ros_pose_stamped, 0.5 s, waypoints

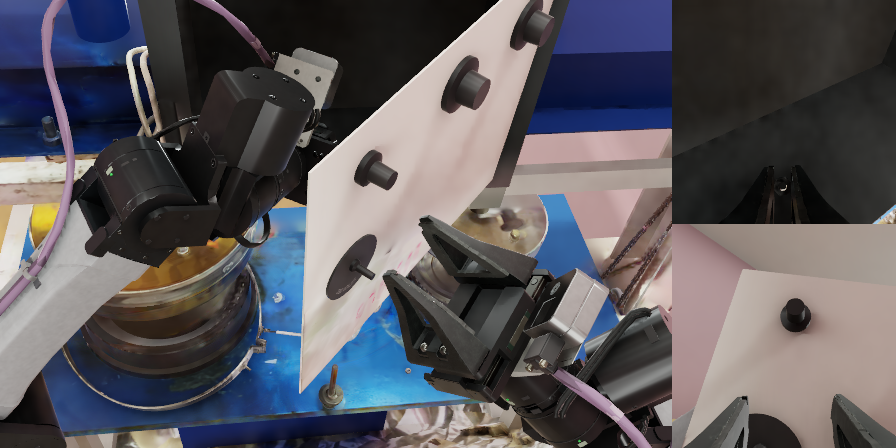R 37 -83 611, 29 69 67, 78 -57 25, 41. L 277 -22 511, 84 -41 -36, -45 -89 -3, 8. Camera -248 2 970, 66 -6 -75, -5 -100 5
right_pose: {position: {x: 0.0369, y: -0.0832, z: 0.6113}, orientation: {x: -0.297, y: -0.279, z: -0.835, w: 0.370}}
right_gripper: {position: 0.0412}
left_pose: {position: {x: 0.2766, y: -0.0217, z: 0.5115}, orientation: {x: 0.799, y: -0.198, z: 0.555, w: 0.119}}
left_gripper: {position: 0.0084}

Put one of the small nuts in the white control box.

right_pose: {position: {x: 0.0280, y: -0.0967, z: 0.6113}, orientation: {x: -0.277, y: -0.261, z: -0.840, w: 0.387}}
right_gripper: {position: 0.0421}
left_pose: {position: {x: 0.2903, y: -0.0274, z: 0.4927}, orientation: {x: 0.812, y: -0.177, z: 0.543, w: 0.119}}
left_gripper: {position: 0.0000}
